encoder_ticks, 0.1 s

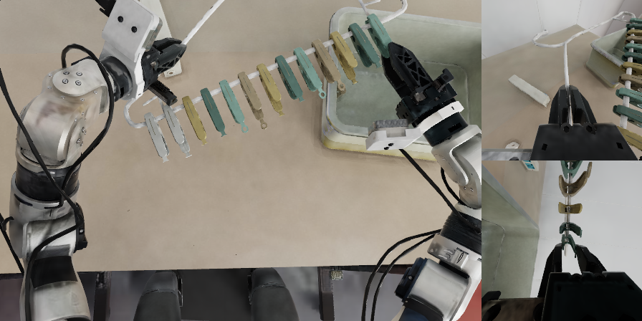R joints -51 -43 -18 41 -58 -59 16, 432 -188 221, 84 54 -4, -4 13 99, 21. L joints -72 37 -10 9 -34 75 -25, 429 97 199, 70 -52 -50, -58 -81 3, 6. Camera 151 12 701, 24 -2 -97, 7 -100 4
1471,1555,1845,2510,1388,1372,2225,21,1229,2471,1938,2154,1663,2903,1763,6

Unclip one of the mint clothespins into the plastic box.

1470,1560,1845,2507,1392,1377,2231,6,1229,2471,1938,2154,1663,2903,1763,0
